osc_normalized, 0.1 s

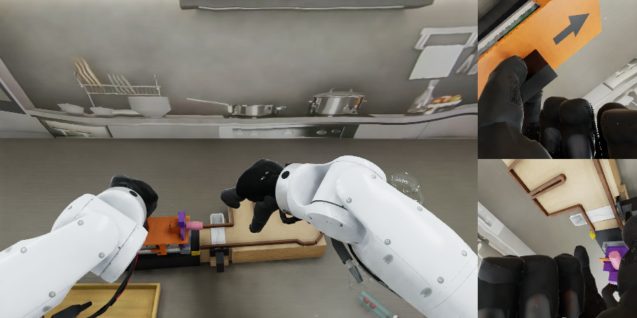R 485 -32 163, -9 15 -98, -86 -51 1, 46, tips -29 -123 179, -30 -187 179, -13 -137 112, 2 -131 102, 13 -132 90. L 481 181 124, -1 0 -100, 99 12 -1, 13, tips 7 135 180, 2 166 177, 2 139 117, 13 138 107, 27 128 86. Camera 73 -8 682, 73 0 -68, 1 -100 1

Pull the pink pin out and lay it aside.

[0.000, 0.000, 0.000, 0.000, 0.000, 0.000, 0.05, 0.000, 0.000, 0.000, 0.000, 0.000, 0.000, 0.000, 0.000, 0.000, 0.000, 0.000, 0.000, 0.000, 0.000, 0.000, 0.016, -0.010, -0.009, 0.000, 0.000, 0.000, 1.00, 0.000, 0.000, 0.000, 0.000, 0.000, 0.000, 0.000, 0.000, 0.000, 0.000, 0.000, 0.000, 0.000, 0.000, 0.000]
